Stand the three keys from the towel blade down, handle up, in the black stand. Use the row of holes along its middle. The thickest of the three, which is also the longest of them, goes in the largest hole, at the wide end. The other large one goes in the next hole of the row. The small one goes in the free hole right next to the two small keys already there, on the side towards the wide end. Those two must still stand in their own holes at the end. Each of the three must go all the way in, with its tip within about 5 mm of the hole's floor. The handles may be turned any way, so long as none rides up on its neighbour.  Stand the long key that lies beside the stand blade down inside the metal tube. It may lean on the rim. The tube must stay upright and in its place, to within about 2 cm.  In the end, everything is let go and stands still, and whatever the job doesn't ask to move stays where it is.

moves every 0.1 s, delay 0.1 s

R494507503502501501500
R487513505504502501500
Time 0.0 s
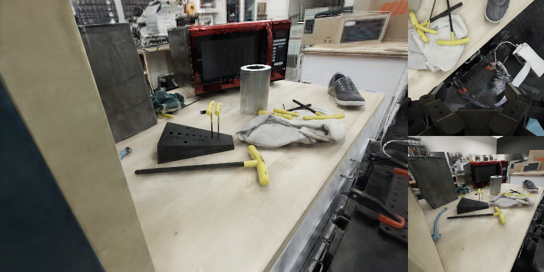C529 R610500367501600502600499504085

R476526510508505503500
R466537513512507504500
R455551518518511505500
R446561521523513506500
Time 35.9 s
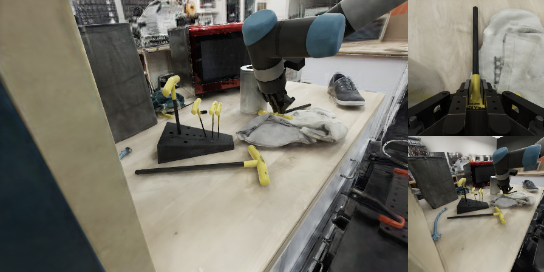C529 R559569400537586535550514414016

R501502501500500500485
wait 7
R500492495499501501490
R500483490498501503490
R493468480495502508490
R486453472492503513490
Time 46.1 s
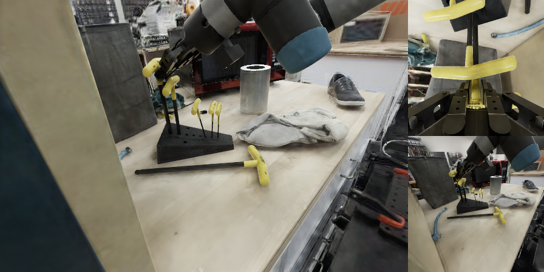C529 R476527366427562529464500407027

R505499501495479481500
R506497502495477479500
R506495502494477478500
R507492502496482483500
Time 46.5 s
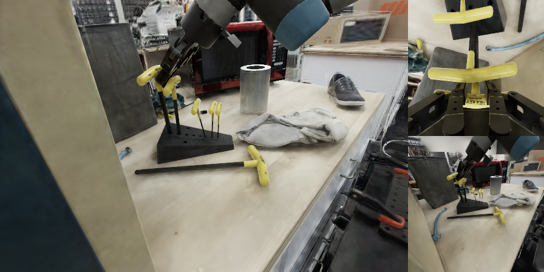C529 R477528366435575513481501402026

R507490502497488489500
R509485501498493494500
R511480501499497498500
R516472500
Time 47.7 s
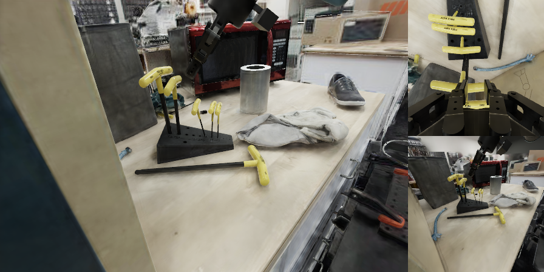C529 R499530354442581505492500400026

R547575450500494498500
R539574457500494498500
R532572463500493498500
R522564472500494498500
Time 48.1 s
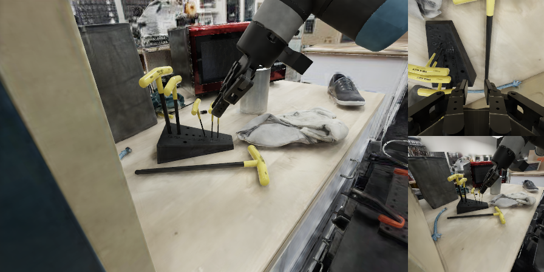C529 R508546344443582502496500400026

R514558479500495498500
R508541487500496499500
R504527492
R502515496
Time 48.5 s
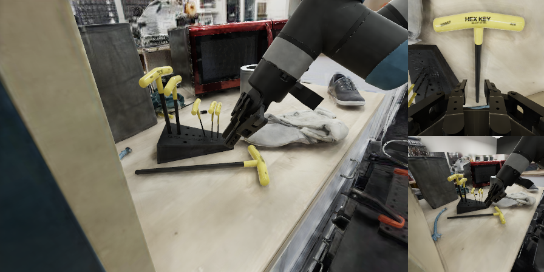C529 R511558340444583500500500400026

R501508498
R501504498
R501502499
hold
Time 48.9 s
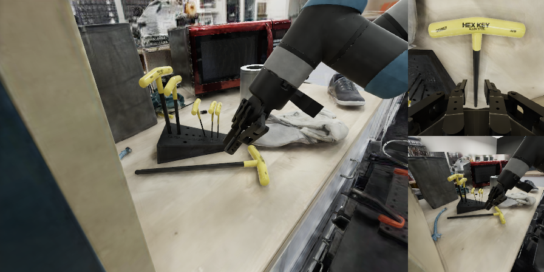C529 R511560339444583499501500400026

hold
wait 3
R495504500500501500505
R490508500500501499505
R485515501500501499505
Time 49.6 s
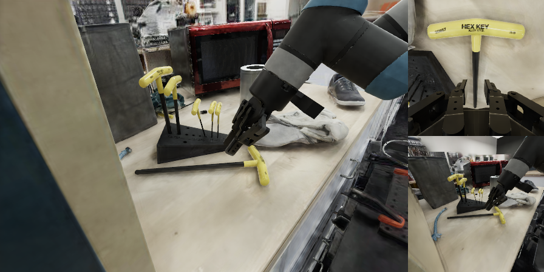C529 R511561339444583499501500400026

R481520501500501499505
R481524502
R482527502
R486524502
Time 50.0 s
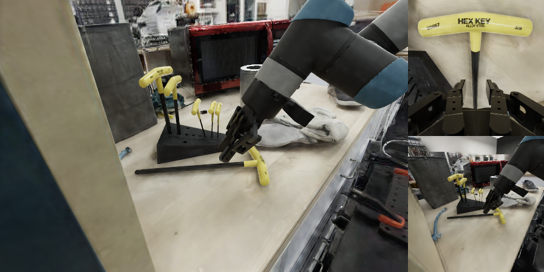C529 R507566339445583499500499400031

R489520501
R493513501
R495508501
R497504501
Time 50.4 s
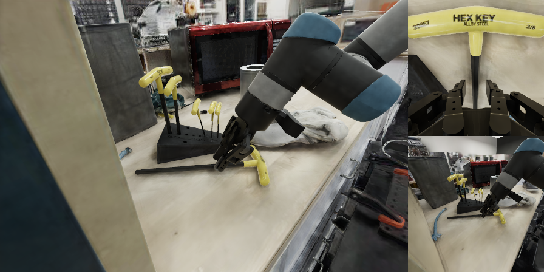C529 R505571339445583499500499400031

R498501502
R498500502
R499499502
R499499502
hold
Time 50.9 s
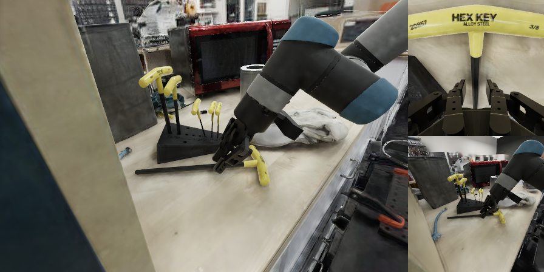C529 R504571339445583499500499400031

hold
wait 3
R500501500500500500469
R500501500500500500469
R500501500500500500469
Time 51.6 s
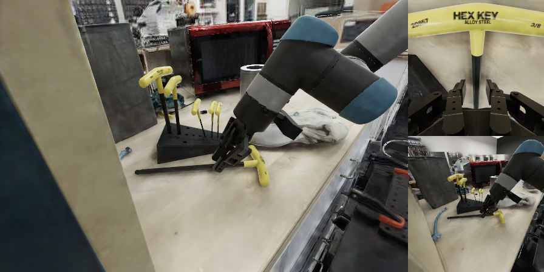C529 R504571339445583500500500400031

hold
R500500500500500500478
R500500500500500500488
R501500500500500500488
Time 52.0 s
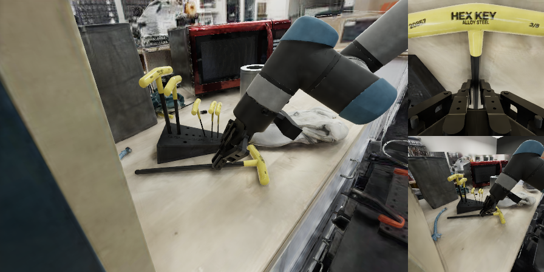C529 R504571339445583500500500400012

R506492497500501499488
R511483495
R524468494500501495490
R535454493500499492490
R546437500501494486490
R553424508501489481490
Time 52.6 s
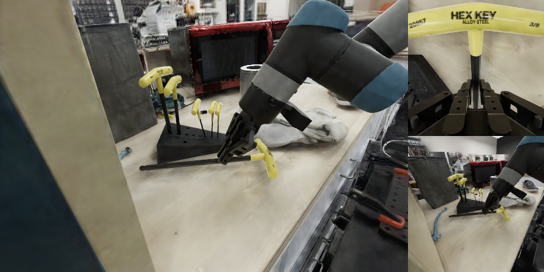C529 R511562338450587499500500400012

R554414520503482476490
R552408531504478473490
R547405541505473470490
R543405549507471469490
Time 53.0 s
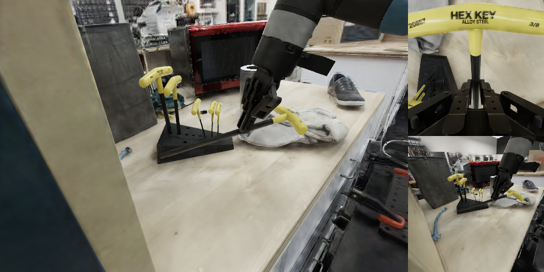C529 R523542345471596496517501401012

R538407556509468468490
R535409561511467468490
R531413567514466468490
R528416571516466468490
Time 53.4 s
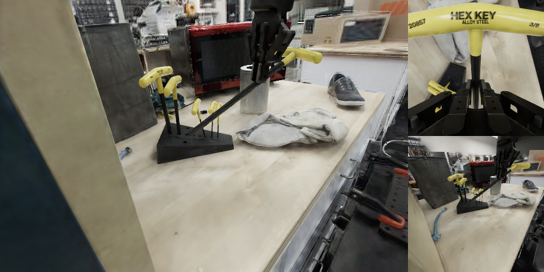C529 R531521360498600501543501410012

R524421574518466469490
R522424577520466470490
R519429580523466471490
R517432582525466472490
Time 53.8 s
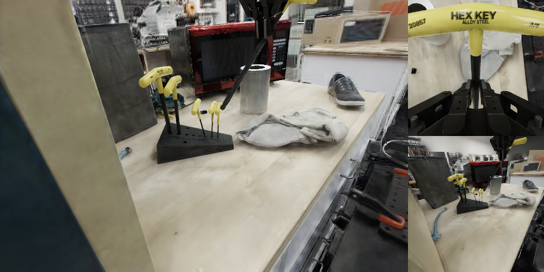C529 R536505376518597517564501423012

R515437583528467474490
R514441584530467476490
R513448583531469478490
R512453582532470480490
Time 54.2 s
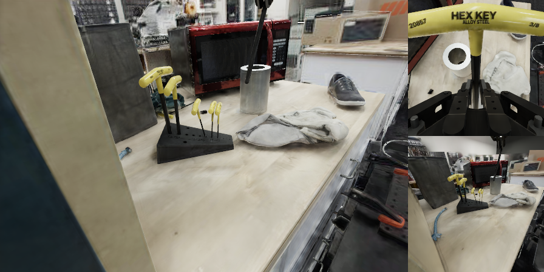C529 R540490399529582549585501447012

R511463576530474483490
R512470569529477486490
R511482557524482489490
R511492546521486492490
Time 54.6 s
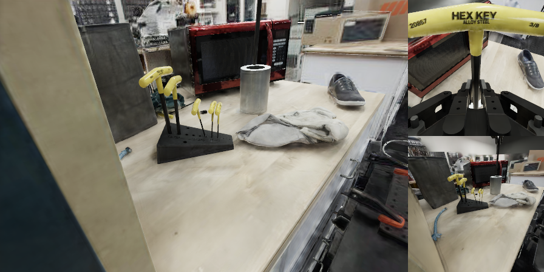C529 R541484415526566570593500464012

R509497531514491495490
R507498518509495497490
R505498509505497498490
R504497504503499499490
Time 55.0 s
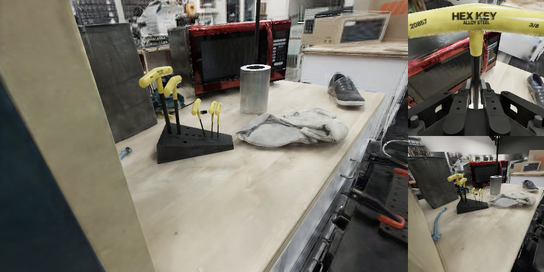C529 R543484422524557579596500471012

R503497501
R502497500
R502497499
R501497499
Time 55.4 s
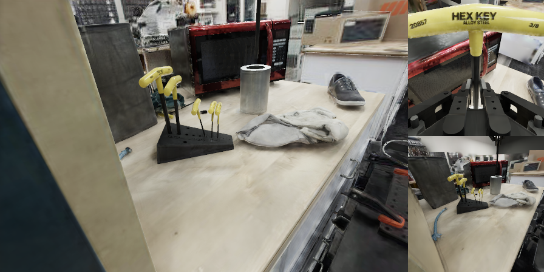C529 R543483423524556580596500472012

R501498499
hold
hold
hold
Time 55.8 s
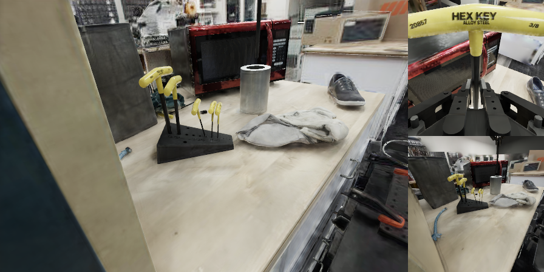C529 R544483423524555580596500472012

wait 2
R498502499498500501490
R498503498497500503490
R497503497497500503490
R498503497497500503490
R498501498
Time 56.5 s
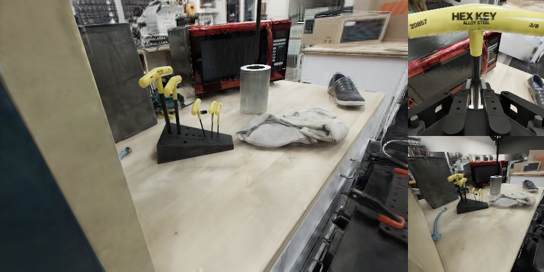C529 R543484422523558578596501472012

hold
hold
hold
hold
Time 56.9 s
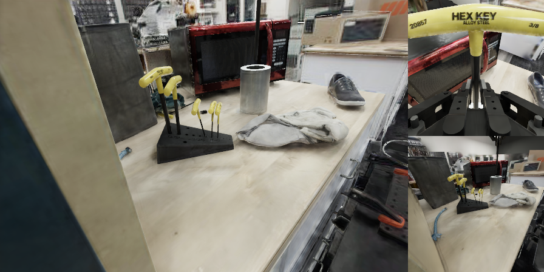C529 R543484421522559578596501472012

hold
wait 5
R500508502502500499490
R500515504504500498490
R500533505503500498490
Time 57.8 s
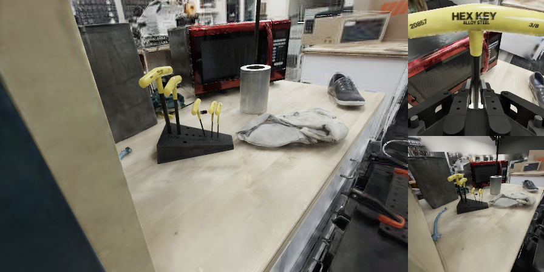C529 R543484422522558578596502471012

R500549505501500498490
R500566505498500499490
R500578506496500500490
R501584507494500501490
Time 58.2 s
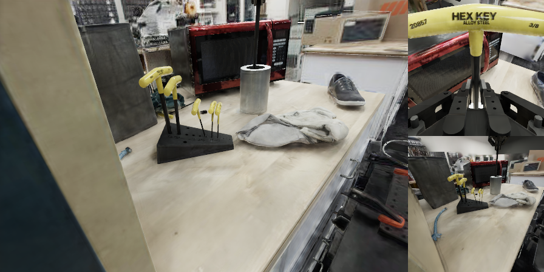C529 R543495423522557579596502471012

R502586508493500501490
R502580507493500501490
R502573507493500501490
R502562505494500501490
